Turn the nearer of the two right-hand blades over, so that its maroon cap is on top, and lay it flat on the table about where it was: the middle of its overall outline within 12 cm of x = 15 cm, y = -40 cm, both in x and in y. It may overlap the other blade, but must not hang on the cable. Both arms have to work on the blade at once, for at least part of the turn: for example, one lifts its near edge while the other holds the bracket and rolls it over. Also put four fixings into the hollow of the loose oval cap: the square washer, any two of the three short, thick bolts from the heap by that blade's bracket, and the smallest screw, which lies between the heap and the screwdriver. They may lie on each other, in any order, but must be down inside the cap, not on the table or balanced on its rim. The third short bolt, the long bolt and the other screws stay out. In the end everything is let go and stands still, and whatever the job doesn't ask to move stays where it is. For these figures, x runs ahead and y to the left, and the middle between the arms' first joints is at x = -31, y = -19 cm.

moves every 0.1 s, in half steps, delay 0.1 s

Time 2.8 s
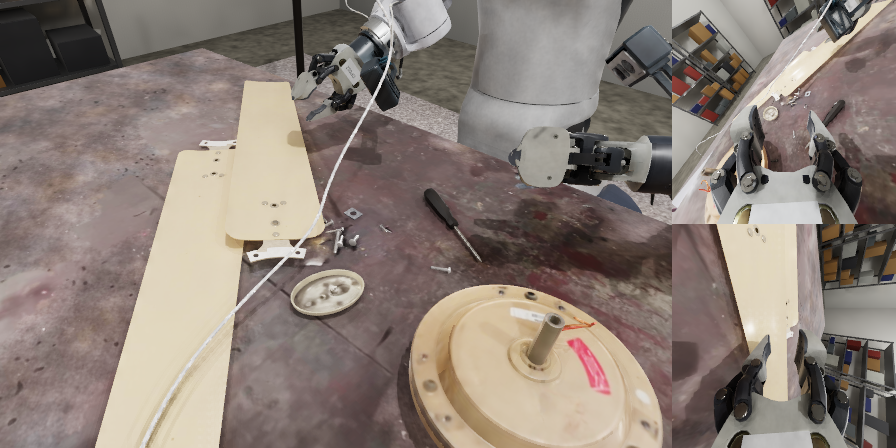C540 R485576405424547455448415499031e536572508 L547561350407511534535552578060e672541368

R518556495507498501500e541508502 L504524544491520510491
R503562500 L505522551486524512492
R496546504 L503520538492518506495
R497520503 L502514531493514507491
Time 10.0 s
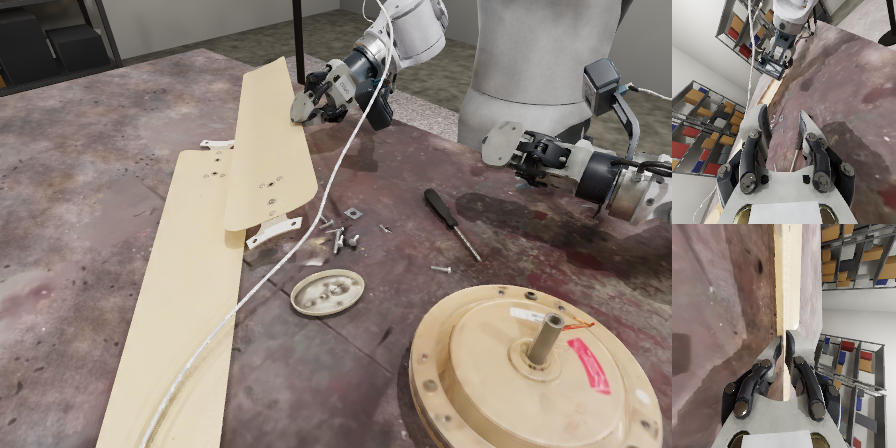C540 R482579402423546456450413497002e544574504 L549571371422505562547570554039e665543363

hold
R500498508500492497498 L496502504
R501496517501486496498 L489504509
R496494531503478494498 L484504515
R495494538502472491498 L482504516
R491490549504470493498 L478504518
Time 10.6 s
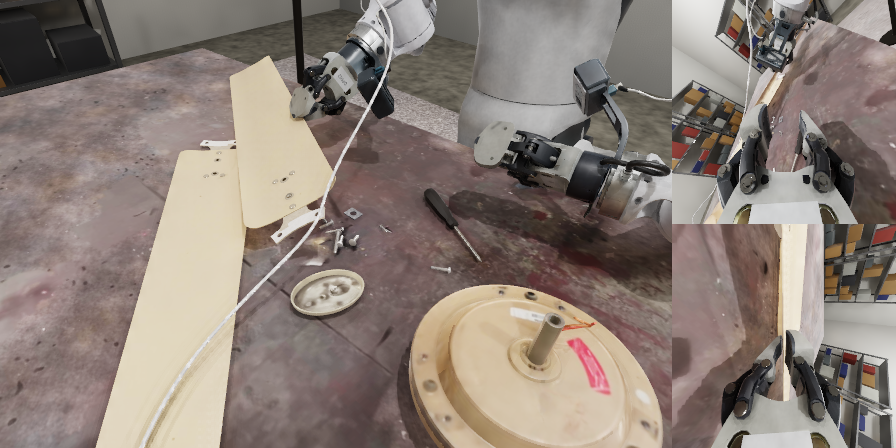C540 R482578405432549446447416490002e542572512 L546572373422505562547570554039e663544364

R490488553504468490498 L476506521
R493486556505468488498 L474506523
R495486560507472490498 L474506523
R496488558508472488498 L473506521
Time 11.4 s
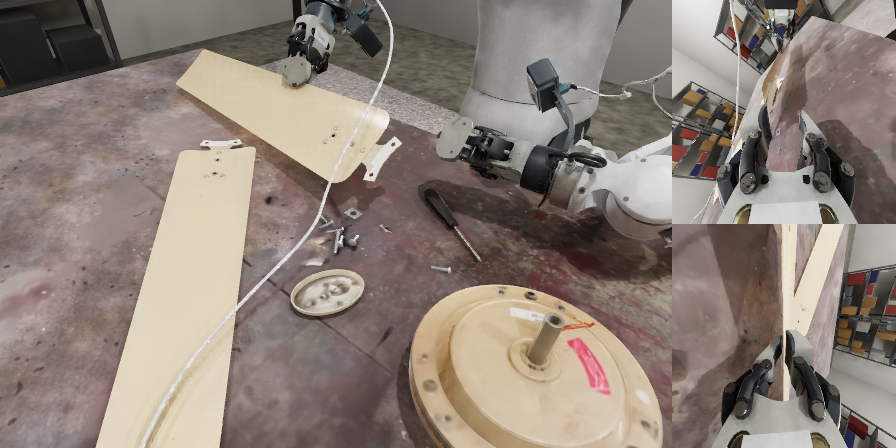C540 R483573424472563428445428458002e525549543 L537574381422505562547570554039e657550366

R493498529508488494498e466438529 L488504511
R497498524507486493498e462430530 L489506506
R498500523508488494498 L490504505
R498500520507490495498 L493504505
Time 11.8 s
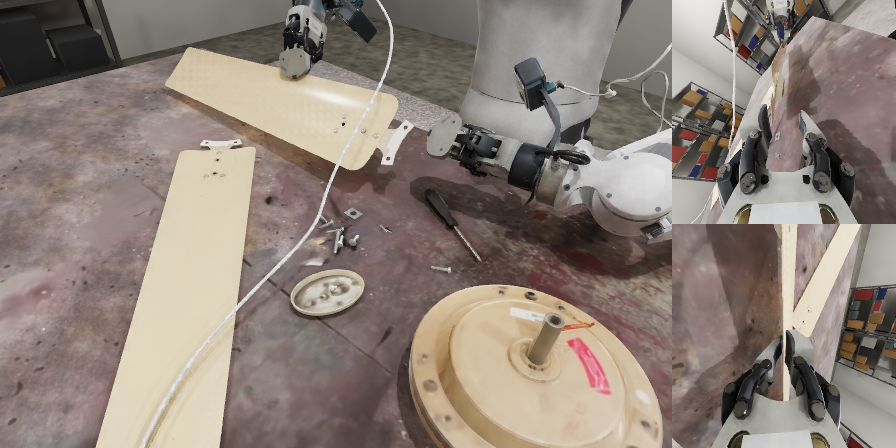C540 R483572429483568429446433449002e520538549 L534575383422505562547570554039e655551367

R499498513504494496498e479456514 L496504504
R496498513504494496498e474446514 L493504505
R501502517507490495498 L490504505
R498502517507492495498 L490502508
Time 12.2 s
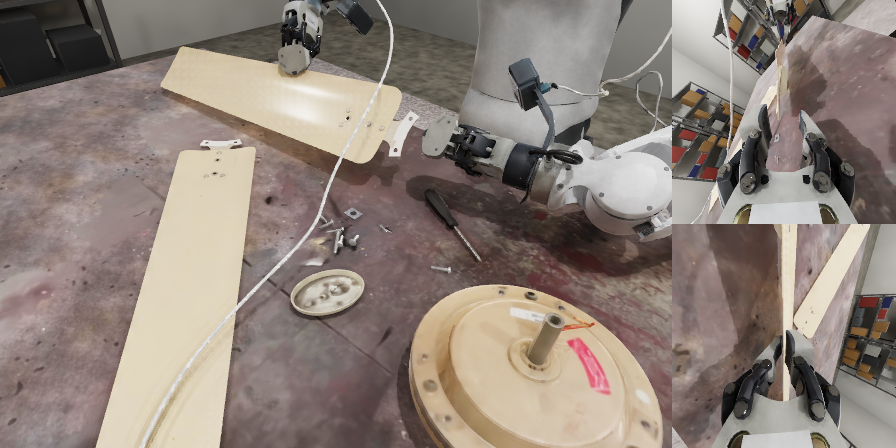C540 R483571431489570430447436444002e516531551 L533575385422505562547570554039e654552367

R498500509e490476505 L494502503
Re492478503
hold
hold
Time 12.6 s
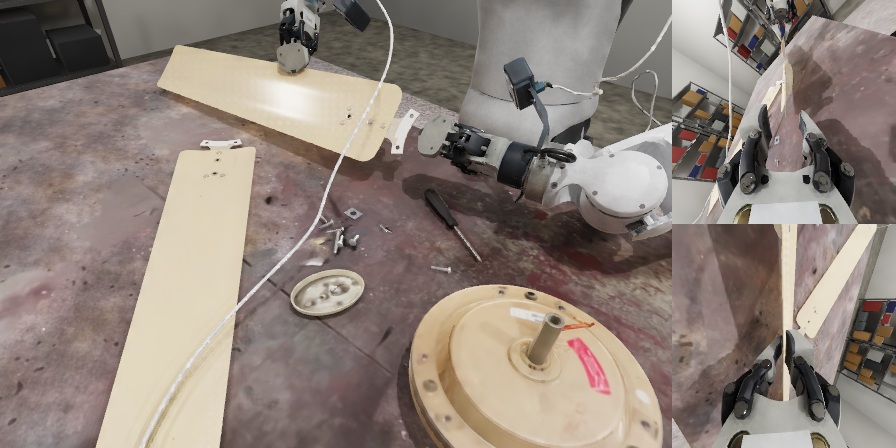C540 R482571433491572431448438441002e515528551 L532575385422505562547570554038e653552368

hold
hold
hold
L484502518499502501494
L468504536499502501494
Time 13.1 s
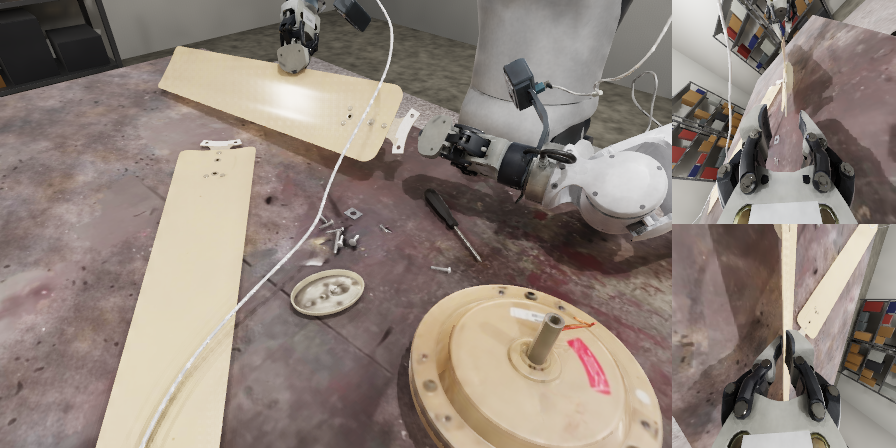C540 R482572433492572431448438441002e515527551 L531576386422505562547570553038e652553368

L461502540501500501489
Re489472503 L466502531500500500492
Re488466505 L478502518500500500495
R500502503 L490498508500500500473
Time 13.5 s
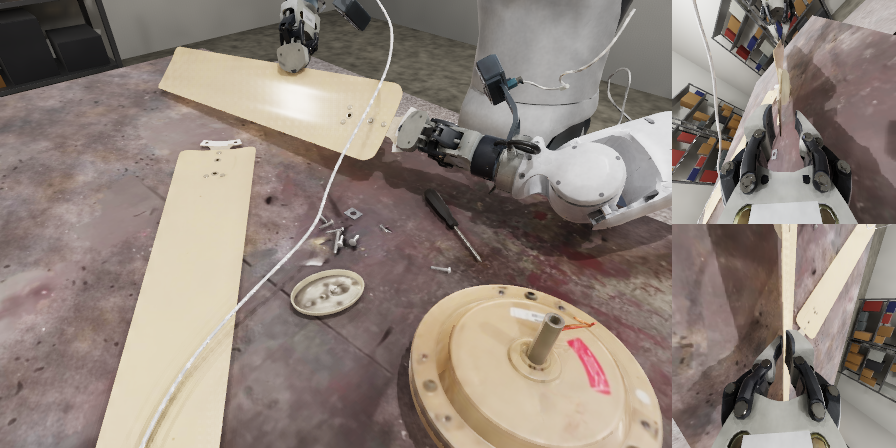C540 R482571432492572431448438442002e514525552 L525576392422505563547570553027e648555370

R501502501 L499500501500500500473
L500500500500500500485
hold
hold
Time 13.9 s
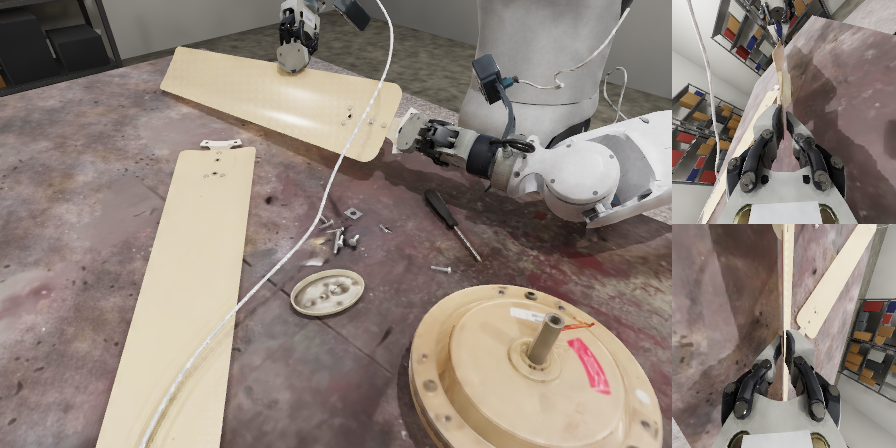C540 R482571432492572431448438442003e512522551 L524577393422505563548570553003e647556370

hold
R497498497512498489498 L500496500511498491497
R495492493523496480498 L500496500523498480497
R488486489527496482498 L499492499527496479497
R488488489525496482498 L499494499526496480497
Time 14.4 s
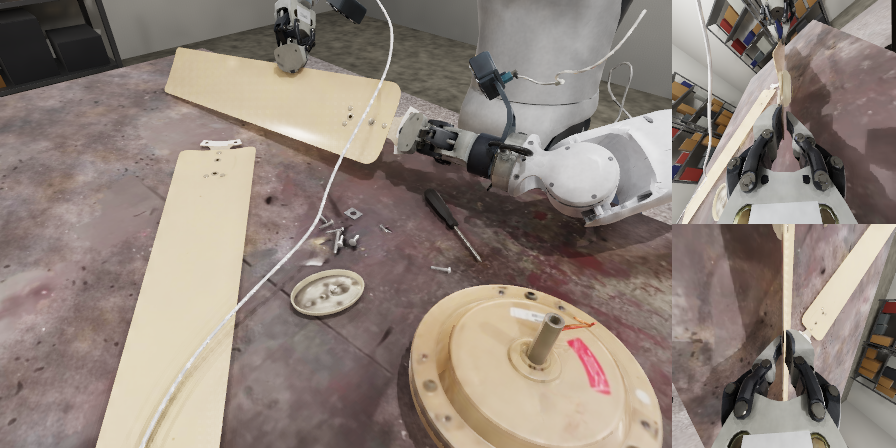C540 R482571432500579439442450435003e504514547 L524576393422506563553559560003e647556371

R491492492515496489498 L499496499515498489497
R493494493516496488498 L499496499514498488497e501498496
R494494495522498482498 L500494500520498483497e504496496
R494496495518498486498 L501496501515498487497
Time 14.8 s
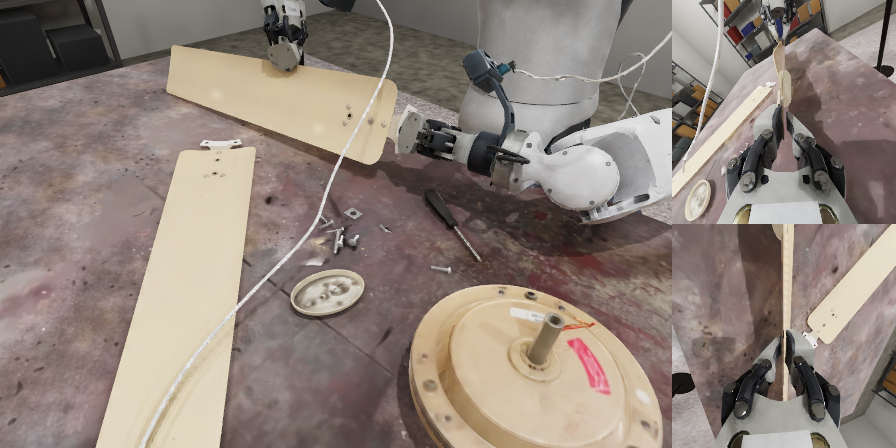C540 R480569430510586451439466429003e494498537 L524575393422506562558543569003e647557373

R494498495518496486498 L503498503516498485497
R494498492523496480498 L504496504523496480497
R495498493516496488498e484436437 L503496500515496487497e508490485
R497502497507498495498e497464470 Le506486476
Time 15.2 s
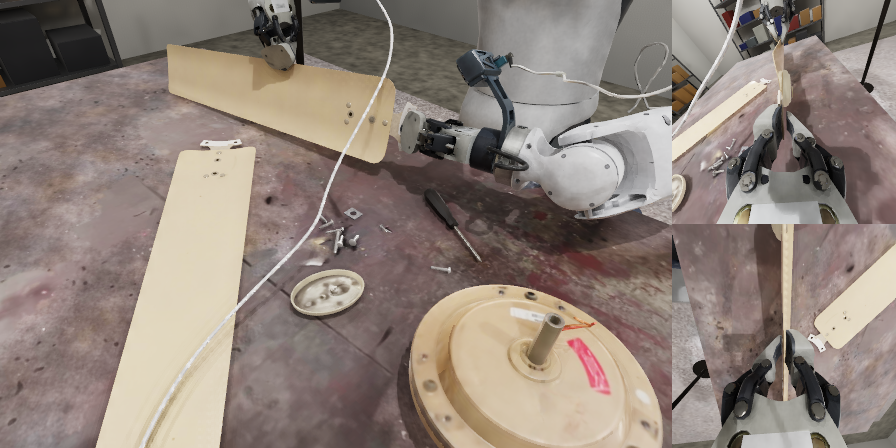C540 R479569429521590463437483424003e488487525 L525575393421507561561526575003e648557374

R500502506
R500502506
hold
hold
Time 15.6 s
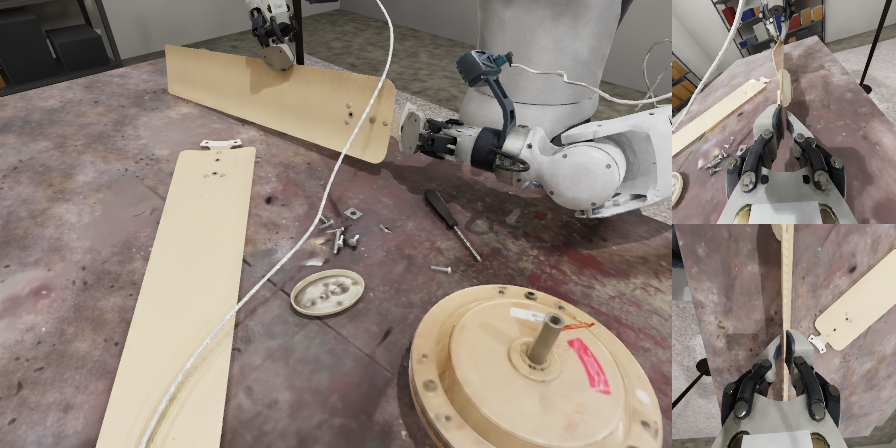C540 R479569428522591464438485423003e488483522 L525575393421507561561525575003e649556371

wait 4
R500502503500500500540
R501502501500500500540
R499500499500502500530
R497498497499502501511
R496496496
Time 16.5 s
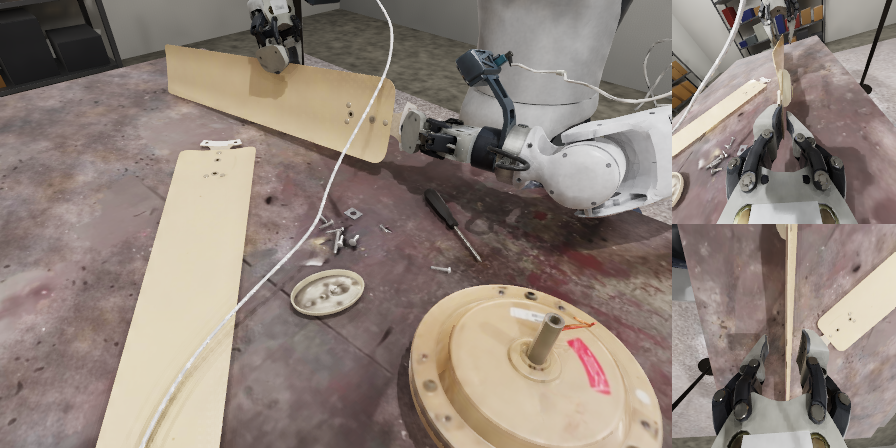C540 R480569429523591465437486423040e488483522 L525575393421507561561525575003e649556371

R496496496
R496498496
R496498496
R497470500 L501500501506500497497
R499446504 L503500503511498494497
R503430511 L503500506514498491497
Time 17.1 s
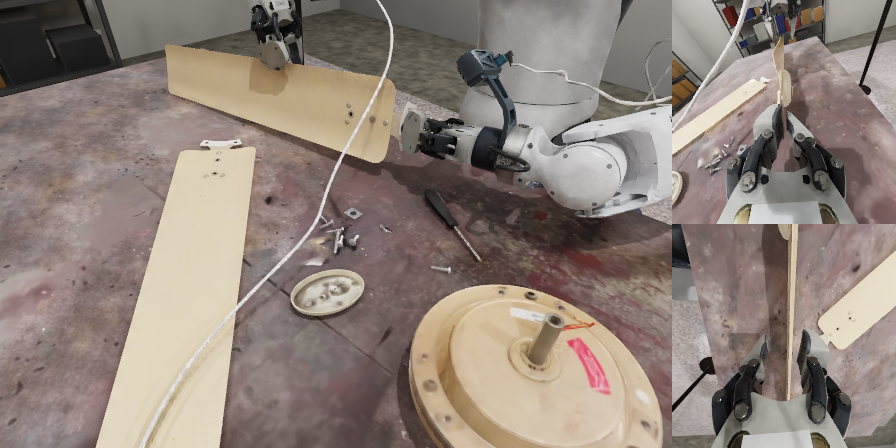C540 R480566430523591466437487423041e489482524 L525575393421507561561523576003e649555371

R510430522e531466531 L505500507514498491497e509486481
R508448518e527464521 L505500507510498492497e510482471
R507454519 L508502510515498487497
R511454526 L509504514524496479497
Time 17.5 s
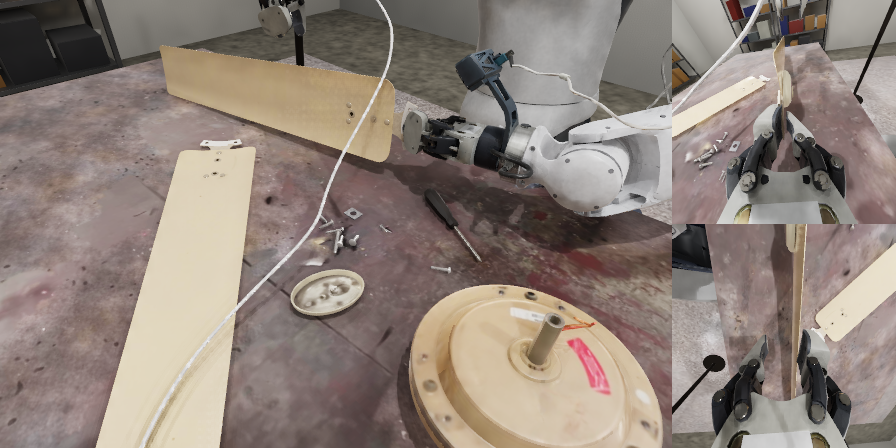C540 R482555434523591465437486423041e494476528 L525574393420506559560511579003e651554369

R504466517e538434497 L513506515529494477497
R493486507e521456489 L515504516529494477497e524486492
R494498500 L515506516529492477497e525482485
R497498497 L516504518527494479497
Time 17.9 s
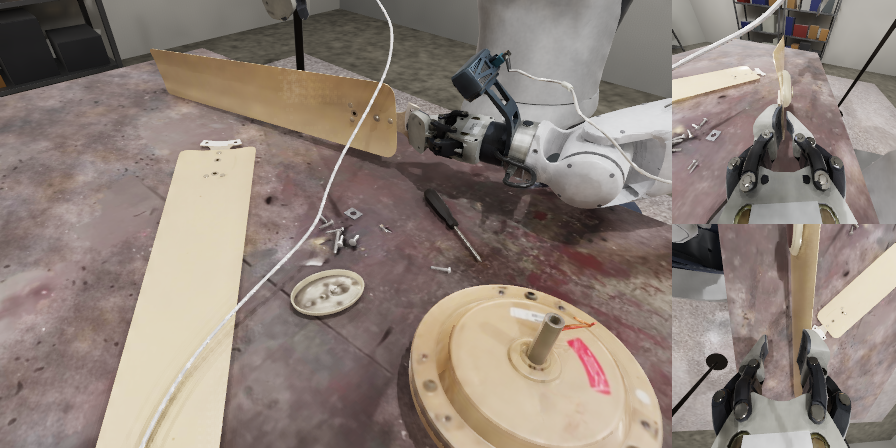C540 R484550437523591465437486423041e500467529 L527574395417506556555484582003e655553370

R497496497 L517508520529494477497
R496496496e512470481 L516510518529494477497
R496496496e514462478 L516512518530494479497
R494498500 L516516518530494479497
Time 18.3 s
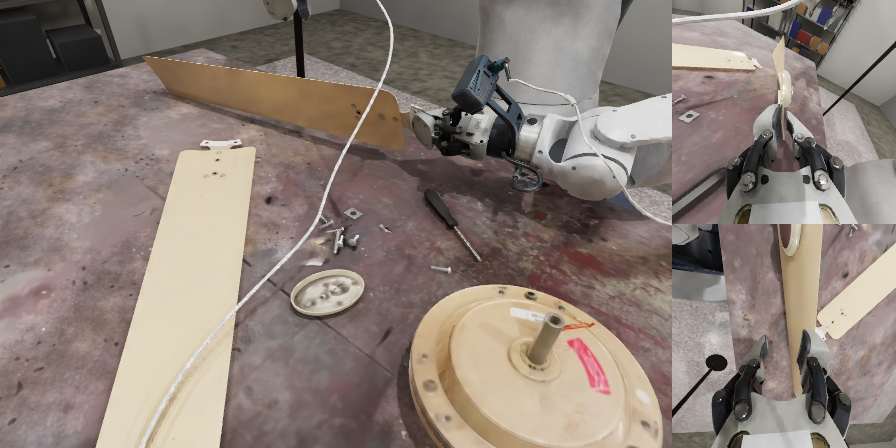C540 R484550437523591465437486423041e501464527 L529574397415507552545458579003e659551370

R494498497 L516516518532494480497
R496496496 L518516516532494480497
R497496497e513470477 L518516516532494480497
R496496496e517462472 L515514516530494479497
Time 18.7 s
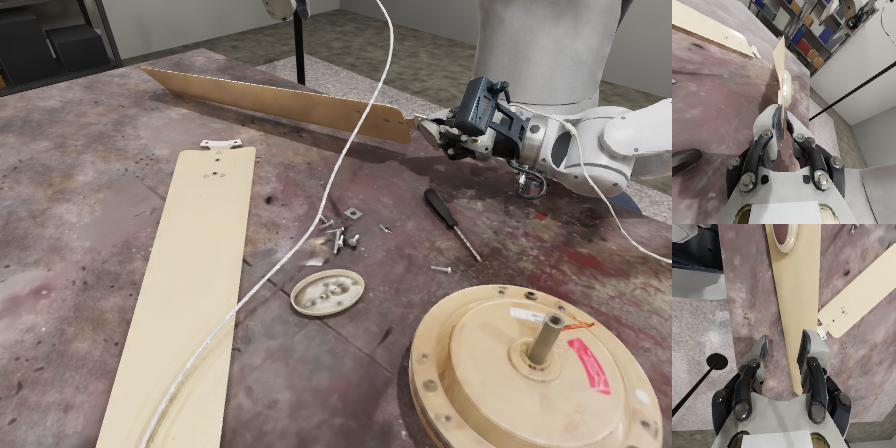C540 R484550437523591465437486423041e502461525 L532576399413507549533435568003e662551372

R494498500 L513516515529494477497
R496498499 L513520515527492476497
R496496496 L513526512526490475497
R496496496e513472474 L512526511524490473497
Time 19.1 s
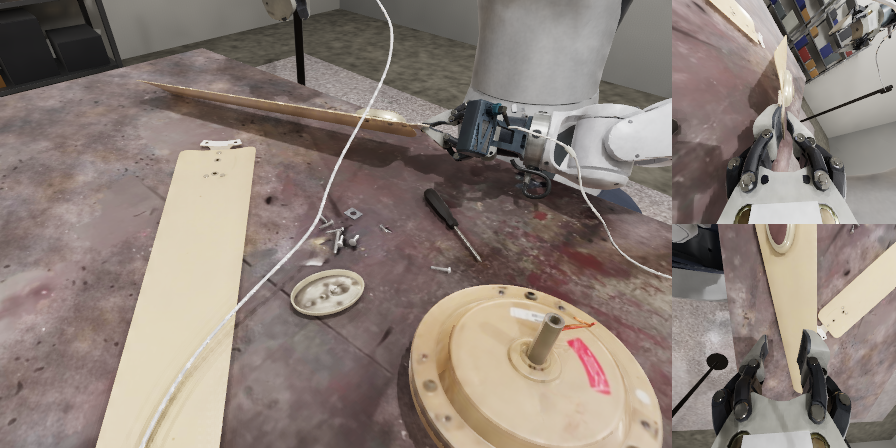C540 R484550438523591465437486423041e504457522 L533578400411510545517418554004e665550374

R497496494e518466468 L509526508524492473496
R494498500 L507524507525492472496
R496498499 L506528505523492469495
R496498496e512480478 L503528506518492468495
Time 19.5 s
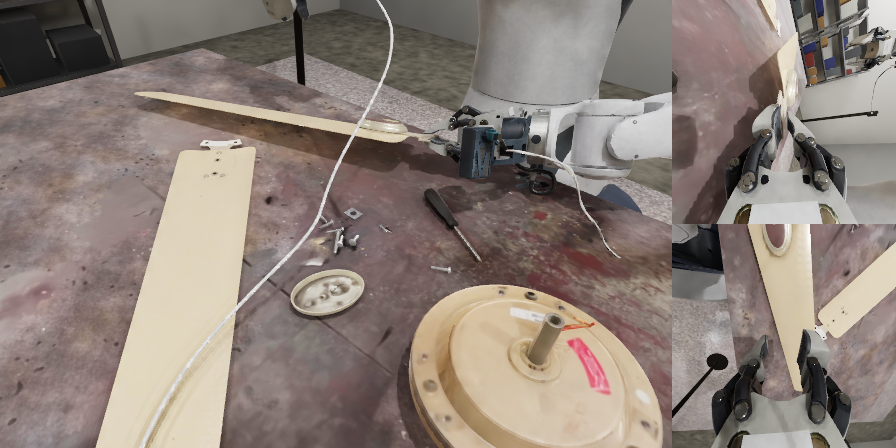C540 R484550437523591465437486424041e506453518 L534583401411521541496407538006e667550376

R496496496e514474472 L502528504514494467494
R494498500 L502526504510494468493
R496500499 L500516503503498481492
R496498496 L502512504503500484491
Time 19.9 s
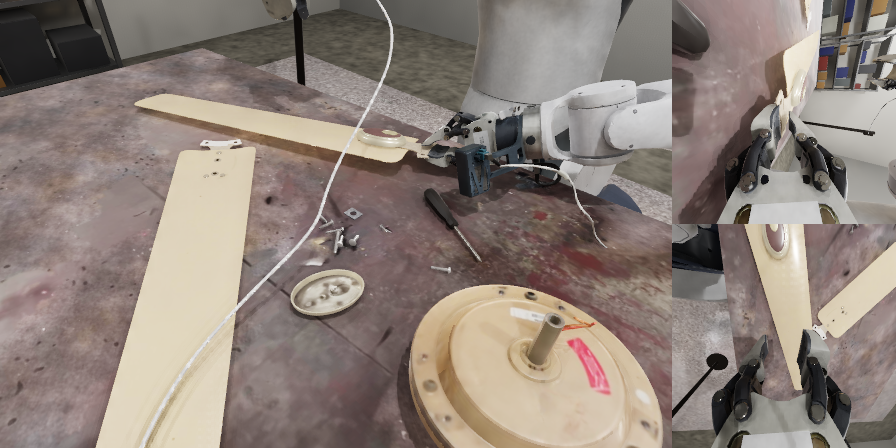C540 R484550437523591465437486424041e508450515 L534589401415536539474408528009e666550376

R497498497e513480471 L503518503503498481491
R498498496e515476465 L502516504503498481490
R494502500 L500514506503500484490
L499512504503500484490
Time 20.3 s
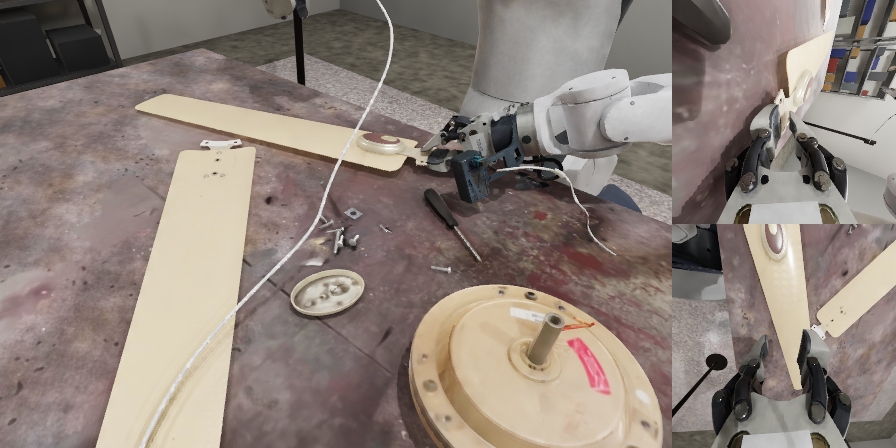C540 R484550437522591465437486424041e510447512 L535592401420546538461411525011e664551376

L500516503505500483490
R498498496e511484473 L500510503502500489490
R498498496e511484473 L500506503
R496500502 L502504504
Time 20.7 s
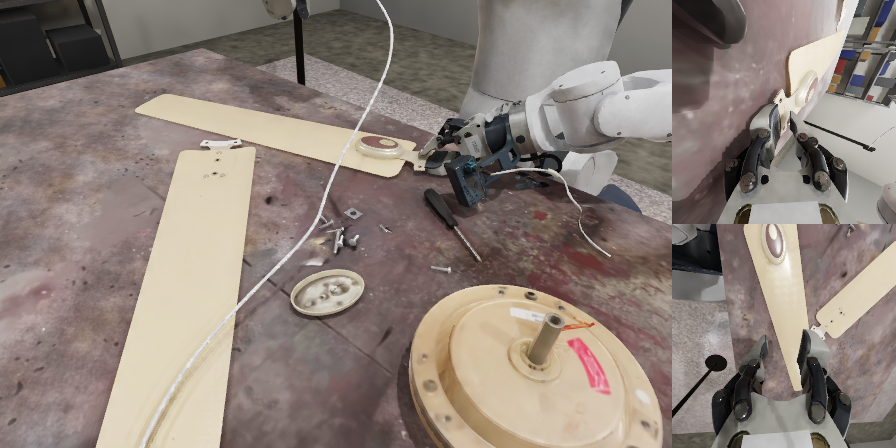C540 R484550437522591464437485424041e511446510 L535594401424552539453415523012e662552375

hold
hold
hold
L499494504497502492514
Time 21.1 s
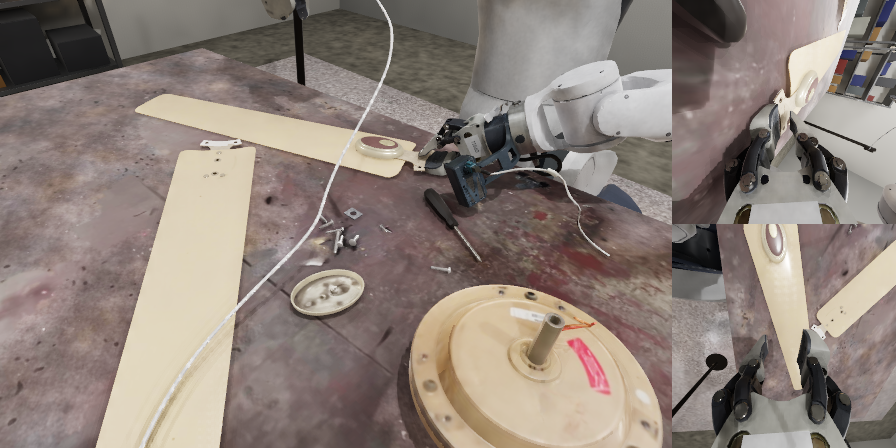C540 R483550437522591464437486424041e512445509 L534594401424552539453415523012e661553375

L496488504493502483510
L496486502489500479512
L501488499486500477505
L508490497486502474500
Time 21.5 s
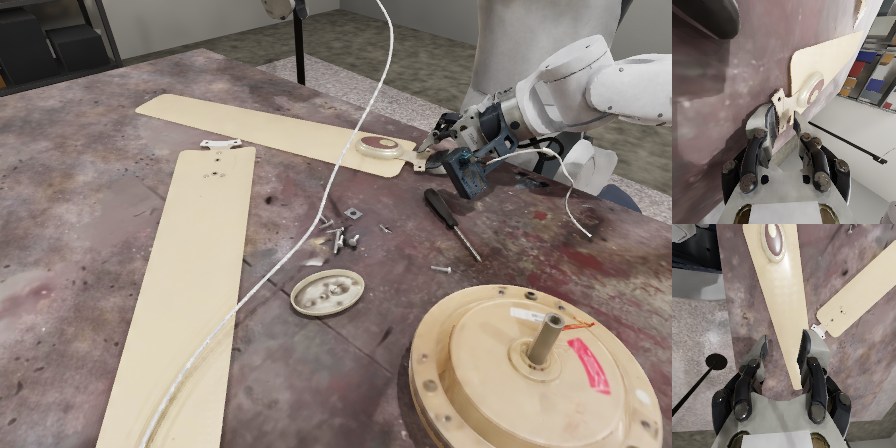C540 R483550437522591464437485424041e512445509 L535594401433565535441424528023e657553373

L511492494486502474500
L512494492486502477500
L518498489488502478500
L510500492491500486500
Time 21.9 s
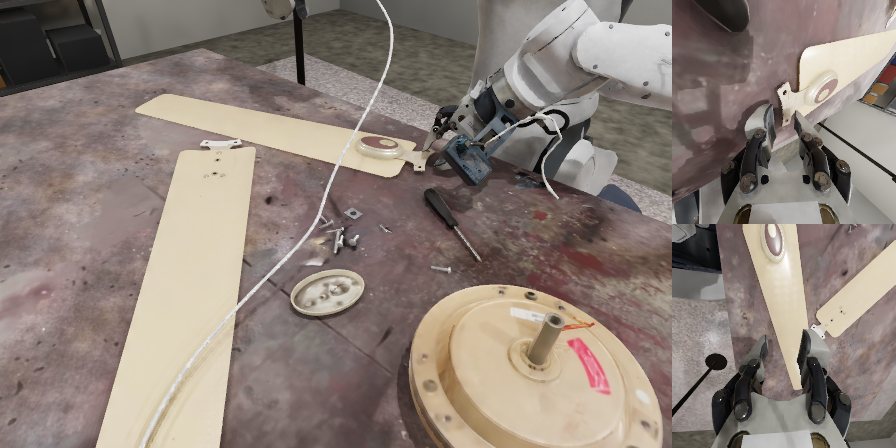C540 R483550437522591464437485424041e512445509 L537593401445578531430437534025e649551365

L506488476485508489500e443402381
L499472472484518494500e447416412
L480466471483526501500
L475474477485532502500
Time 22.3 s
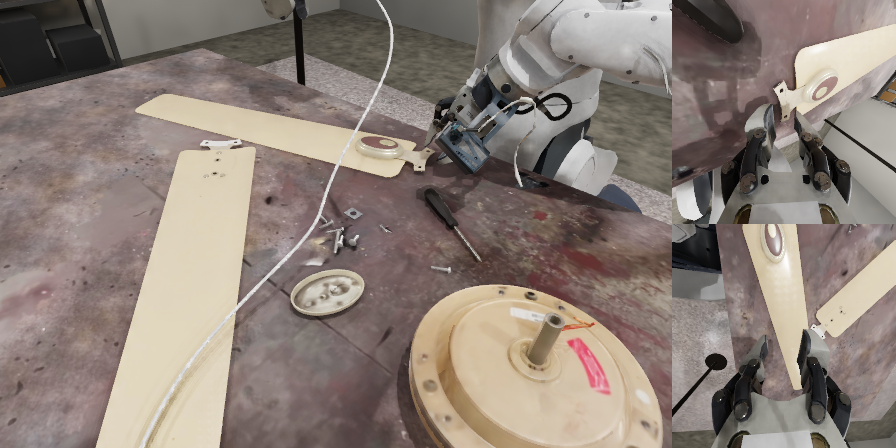C540 R483550437522591464437485424041e512445509 L538589399452583529430444544025e639536346

L473488470483534501500
L473496470484534499500e443430462
L472498472486534501500e443434470
L473498470483536501500
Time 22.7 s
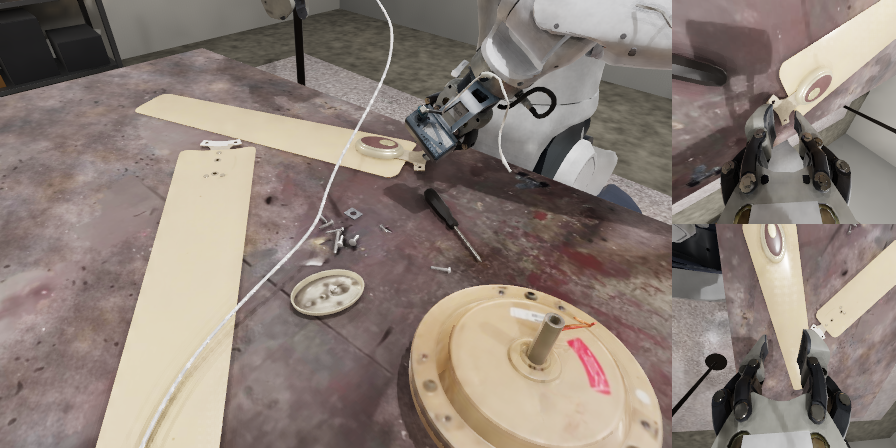C540 R483550437522591464437485424041e512445509 L533587395460586532444449565025e628524338

L474500472484536499500
L472500475484534499500
L472500472484534499500
L472498475486534501500
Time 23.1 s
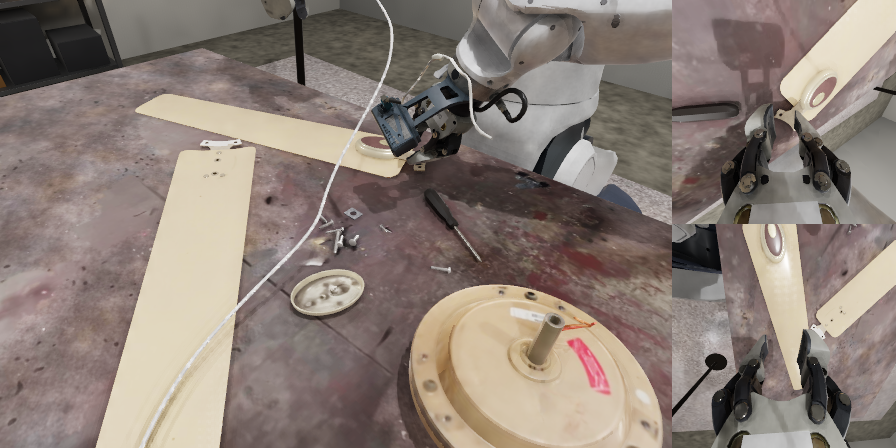C540 R483550437522591464437485424041e512445509 L528587390468589532463457583025e618515336

L473498473486534501500
L473498476486534501500
L472498475484534499500
L473498473484534499500
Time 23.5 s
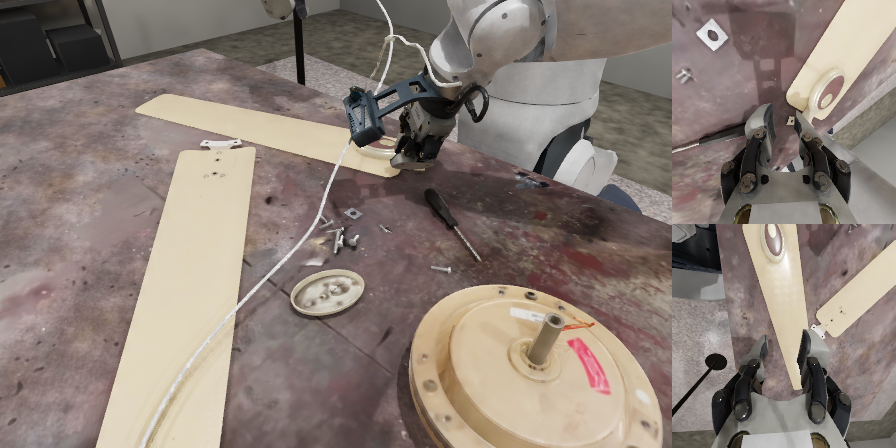C540 R483550437522591464437485424041e512445509 L523587386476592530487466593025e609509336

L472498475486534501500
L473498473486534501500
L473498476486534501500
L473498476486534501500e464496516
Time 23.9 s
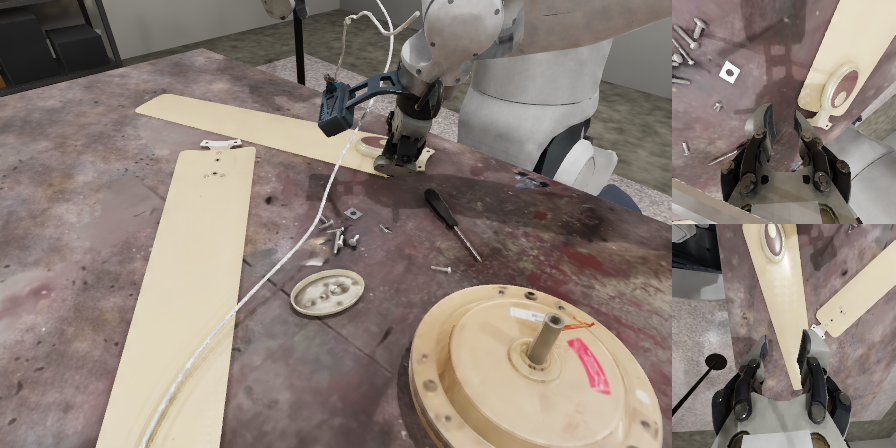C540 R483550437522591464437485424041e512445509 L518587382483595526511476596025e601505339

L473498476484534499500e464498519
L472498477487534499500
L472498477486534501500
L473498473486534501500
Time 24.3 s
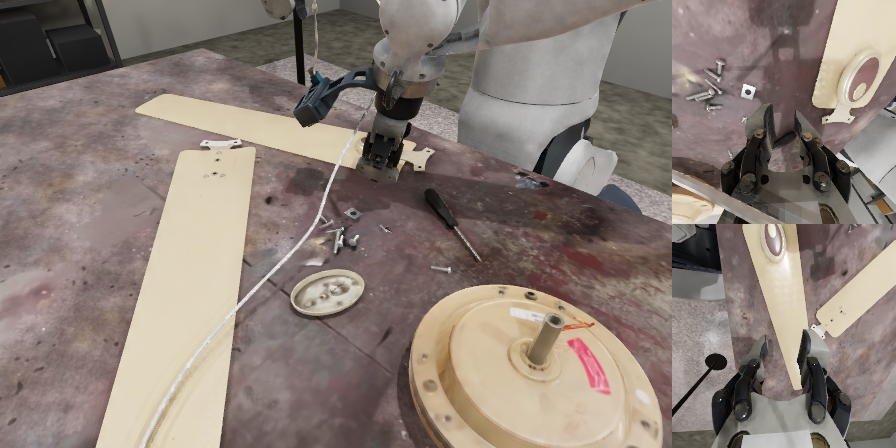C540 R483550437522591464437485424041e512445509 L514587378489598519536486592025e593504342

L475498477487534499500
L473498476486534501500
L476506479486532501500
L479512481489524501500
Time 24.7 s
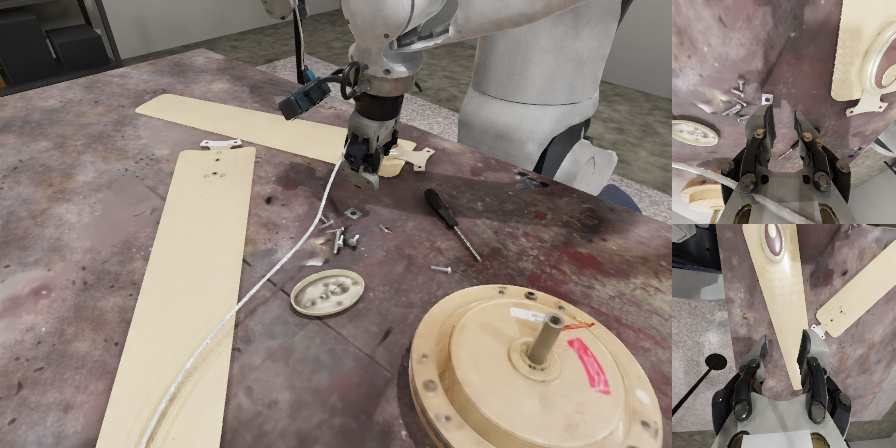C540 R483550437522591464437485424041e512445509 L509587373493599512559495581025e587502346

L484514485493520499500
L491508492496510499500
L496508496497506500500
L496510496497506500500
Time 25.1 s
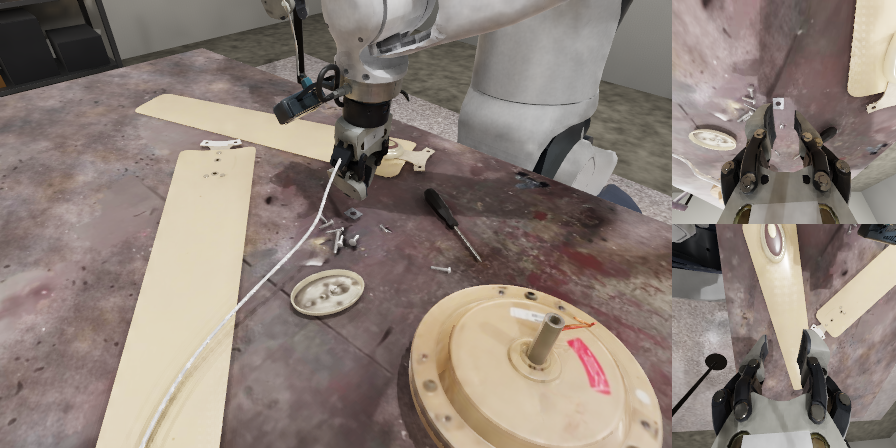C540 R483550437522591464437485424041e512445509 L506589371494600507568499573025e583502349

L496514496499506499500
L496514496499508499500
L496514496497508500500
L497510497
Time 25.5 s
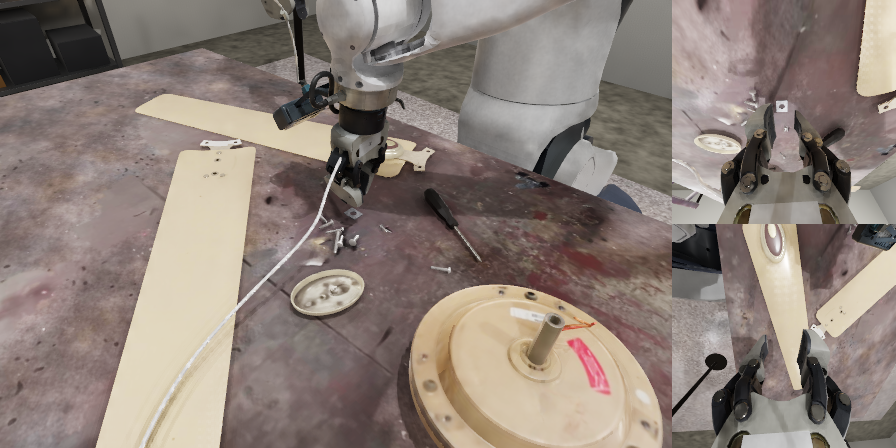C540 R483550437522591464437485424041e512445509 L505591370495600505572500570025e582503351

L500506500
hold
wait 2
L501506499
L503512497
